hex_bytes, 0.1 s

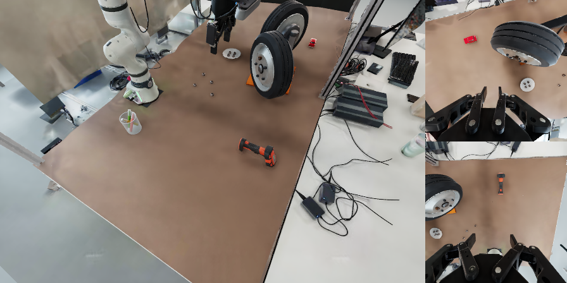R 19 371 649, -7 100 3, -51 -1 -86, 87. L 446 433 1524, -1 100 0, -65 -1 -76, 33. Camera 863, -2 83 56, 100 2 0

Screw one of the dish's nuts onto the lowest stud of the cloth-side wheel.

80080080080080080000278187B8437F77F982B9D4
